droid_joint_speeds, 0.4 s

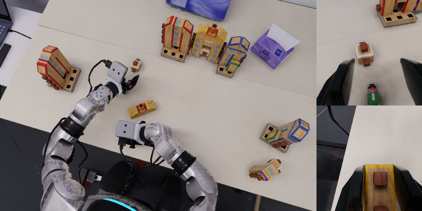R joints -61 -8 61 13 19 37 50, 214 142 42, -22 66 -71, 95 31 -1, 31. L joints -28 43 -12 6 -48 37 5, 414 218 80, 88 -12 -47, -14 -99 0, 55. Camera 137 -22 857, 26 12 -96, 43 -90 0

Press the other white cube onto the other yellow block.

[0.18, -0.34, -0.42, -0.13, 0.36, -0.11, 0.27, 1.00, -0.23, -0.34, -0.03, 0.41, 0.11, -0.07, 0.41, 0.32]
